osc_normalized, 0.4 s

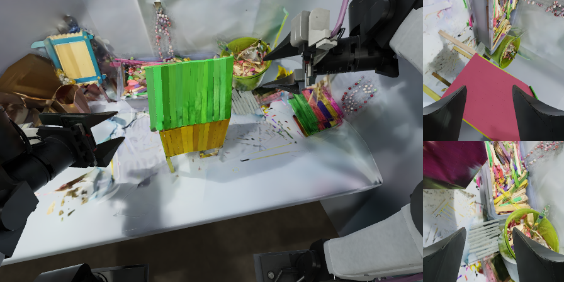R 385 -157 222, 26 89 -38, 90 -8 44, 54. L 294 168 174, 80 -30 -52, 56 4 83, 54. Camera 60 -1 557, 45 -7 -89, -8 -100 3

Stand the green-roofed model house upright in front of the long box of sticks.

[-0.002, 0.000, 0.000, 0.000, 0.000, 0.000, -0.25, -0.002, 0.000, -0.001, 0.000, 0.000, 0.000, -0.25]
